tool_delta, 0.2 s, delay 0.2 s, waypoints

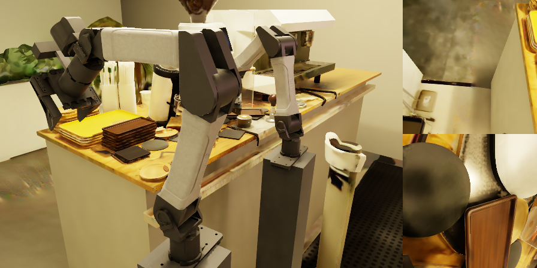R 170 424 1431, 5 82 57, 3 -58 82, 45. L -320 248 735, -63 64 44, 56 0 83, 74. Camera 481, 0 36 93, 100 0 0

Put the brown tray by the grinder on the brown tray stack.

R505502521499505501499 L500500500
